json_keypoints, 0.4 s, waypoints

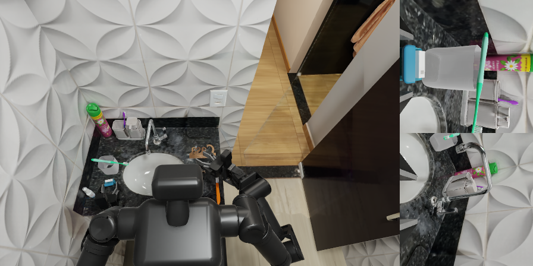R 334 -89 179, 61 75 -25, 74 -65 -14, 50. L 255 376 32, 94 19 -28, 20 -98 0, 65. Camera -154 -47 1223, 51 -3 -86, -3 -100 2
{"right": {"points": [261.0, -179.0, 208.9, 308.4, -66.1, 183.8, 360.4, -111.9, 173.8]}, "left": {"points": [142.3, 352.6, 65.2, 263.7, 334.1, 32.3, 246.9, 416.9, 32.2]}}

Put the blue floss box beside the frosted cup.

{"right": {"points": [261.0, -178.8, 209.2, 308.5, -66.0, 184.1, 360.4, -111.7, 174.0]}, "left": {"points": [117.1, 348.8, 89.6, 238.6, 329.8, 56.7, 221.8, 413.2, 56.6]}}
